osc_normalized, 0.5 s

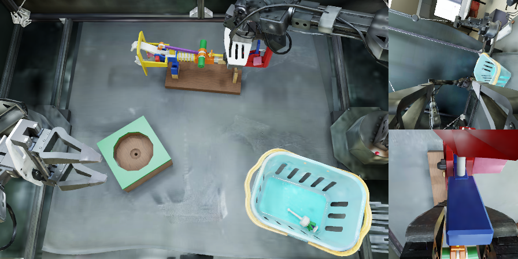R 202 -82 120, 0 4 -100, -100 8 0, 19. L -154 156 385, -25 -97 -7, -25 13 -96, 60. Camera -248 -5 862, 32 2 -95, 2 -100 -2

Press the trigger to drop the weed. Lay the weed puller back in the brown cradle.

[0.003, -0.005, -0.099, 0.003, -0.003, -0.003, 1.00, 0.000, 0.000, 0.000, -0.005, -0.006, 0.000, -0.96]
